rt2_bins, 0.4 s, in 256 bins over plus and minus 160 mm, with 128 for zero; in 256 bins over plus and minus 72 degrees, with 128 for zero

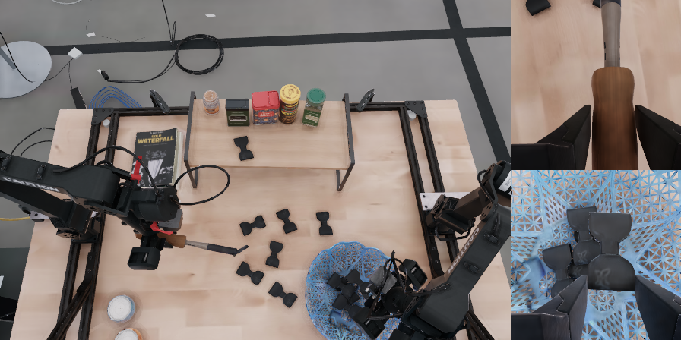R -180 -244 85, 33 30 -90, 67 -74 0, 32. L -64 213 156, -15 -34 -93, -98 14 11, 30. Camera -306 22 1033, 42 0 -91, -2 -100 0

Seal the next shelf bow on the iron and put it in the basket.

0 130 125 104 125 130 119 103 128 128 128 128 128 128 255
